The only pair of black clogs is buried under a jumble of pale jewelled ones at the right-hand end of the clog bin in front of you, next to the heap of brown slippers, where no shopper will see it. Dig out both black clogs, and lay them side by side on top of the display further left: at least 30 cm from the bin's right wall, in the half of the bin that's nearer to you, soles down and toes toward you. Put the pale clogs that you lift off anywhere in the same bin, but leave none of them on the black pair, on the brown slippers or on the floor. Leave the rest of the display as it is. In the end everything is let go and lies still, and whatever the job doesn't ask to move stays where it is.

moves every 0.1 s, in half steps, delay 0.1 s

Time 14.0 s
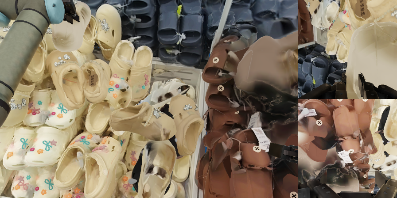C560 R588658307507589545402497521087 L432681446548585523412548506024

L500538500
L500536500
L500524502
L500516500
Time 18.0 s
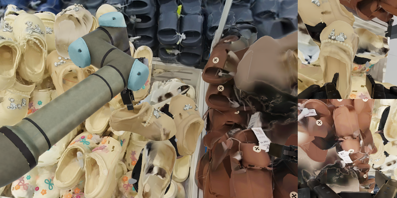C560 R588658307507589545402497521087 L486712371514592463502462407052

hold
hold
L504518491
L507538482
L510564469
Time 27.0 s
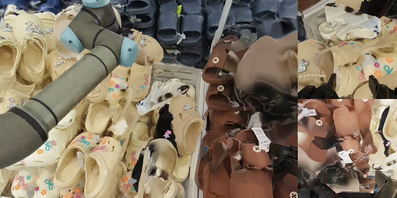C560 R588658307507589545402497521087 L475707423516598511446518418062

L529528360521540512500
L527528362519540515500
L527528360519540515500
L527528360520540516500
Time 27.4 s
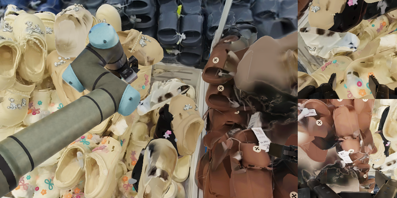C560 R588658307507589545402497521087 L481713394511597521423522440062

L527528360520540516500
L527528362518538517500
L527530360518538519500
L527528360516538519500
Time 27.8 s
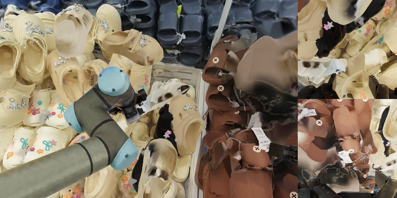C560 R588658307507589545402497521087 L486719368507595530409519463062

L527528360516538521500
L527528360516538521500
L527530360517538523500
L525530360515538524500
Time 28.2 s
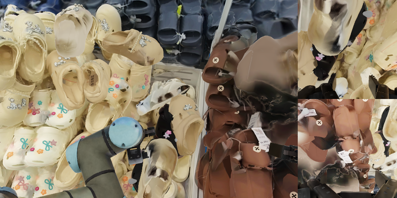C560 R588658307507589545402497521087 L491724343503592538401508488062

L527530362515536524500
L527530360515536524500
L526532374513534524500
L520534388511530522500
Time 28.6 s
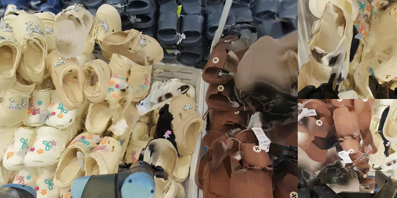C560 R588658307507589545402497521087 L496729318499588547401493511062

L514540430507522517500
L508542460506514511500
L502528489503506505500
L499512496
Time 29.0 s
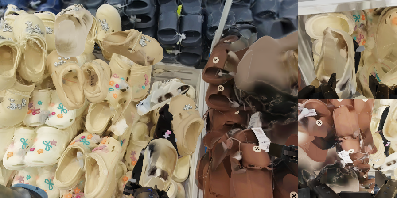C560 R588658307507589545402497521087 L499736305497586551404482523062

hold
hold
L498522509500498502500
L498542519498494502500
L496564531499492504500
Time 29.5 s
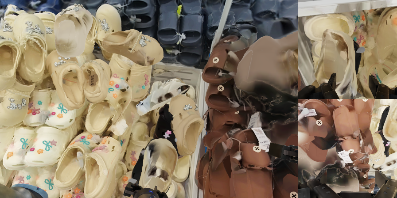C560 R588658307507589545402497521087 L499739306496586551404482523062

L495572536498494502500
L495566534
L494554530
L495540524
